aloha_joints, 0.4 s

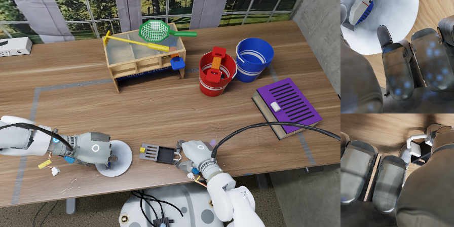R joints -81 -29 -32 -131 -63 -37 21, 375 -55 10, 9 29 -95, -95 30 0, 26, tips -56 -144 233, -53 -180 234, -23 -143 136, -2 -144 133, 17 -150 125. L joints 24 64 42 -104 89 -68 18, 399 202 55, 34 13 -93, 18 -98 -7, 39, tips -81 138 220, -80 188 221, -45 148 126, -24 151 123, -4 157 116. Camera 158 3 772, 46 -6 -89, -15 -99 -1
[0.425, 1.122, 0.727, -1.816, 1.549, -1.192, 0.306, 0.42, -0.081, 0.138, 0.220, -0.080, 0.188, 0.221, -0.045, 0.148, 0.126, -0.024, 0.151, 0.123, -0.004, 0.157, 0.116, -1.419, -0.505, -0.553, -2.281, -1.092, -0.648, 0.367, 0.27, -0.056, -0.144, 0.233, -0.053, -0.180, 0.234, -0.023, -0.143, 0.136, -0.002, -0.144, 0.133, 0.017, -0.150, 0.125]

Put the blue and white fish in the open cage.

[0.390, 1.135, 0.787, -1.841, 1.700, -1.177, 0.432, 0.43, -0.081, 0.139, 0.220, -0.080, 0.188, 0.221, -0.045, 0.148, 0.126, -0.024, 0.151, 0.123, -0.004, 0.157, 0.116, -1.419, -0.505, -0.553, -2.281, -1.092, -0.648, 0.367, 0.00, -0.056, -0.144, 0.233, -0.053, -0.180, 0.234, -0.023, -0.143, 0.136, -0.002, -0.144, 0.133, 0.017, -0.150, 0.125]
